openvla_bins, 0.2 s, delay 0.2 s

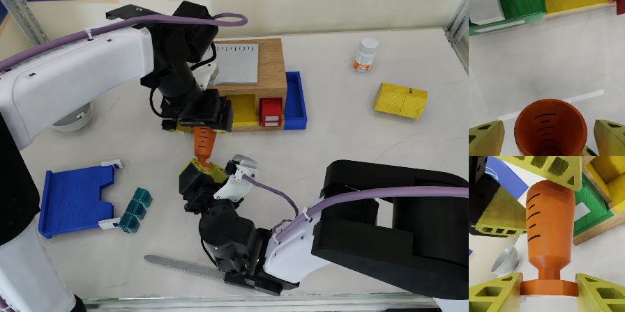R -61 19 611, -33 -75 58, 71 20 67, 36. L -56 -52 624, 23 41 88, 96 4 -27, 64. Camera 619, -5 -54 -84

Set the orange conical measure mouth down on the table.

145 130 125 106 139 142 0 126 120 115 128 128 124 179
